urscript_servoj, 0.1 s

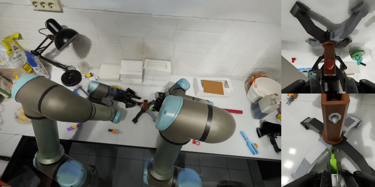R joints 76 -75 123 -127 -64 69, 464 -118 35, -7 48 -87, 99 10 -2, 12. L joints 66 -67 130 -194 -140 43, 454 -12 149, 8 -87 -49, 100 9 0, 38. Camera -96 -38 1053, 56 2 -83, 6 -100 2
servoj([1.3343, -1.3075, 2.1546, -2.2174, -1.1085, 1.1972]) # right
rq_move(220) # right
servoj([1.1564, -1.1714, 2.2715, -3.3819, -2.4441, 0.7446]) # left
rq_move(145) # left

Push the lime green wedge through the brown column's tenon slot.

servoj([1.3392, -1.3066, 2.1550, -2.2196, -1.1054, 1.2018]) # right
rq_move(255) # right
